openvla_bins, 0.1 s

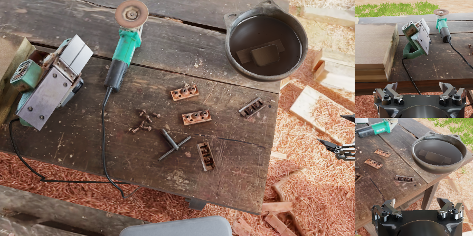R 382 25 775, -45 -29 84, 74 -65 18, 88. L -474 169 720, 20 -50 84, 97 25 -8, 88. Camera 885, 0 -37 -93

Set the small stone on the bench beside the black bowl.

122 112 135 124 134 109 239 128 128 128 128 128 128 255
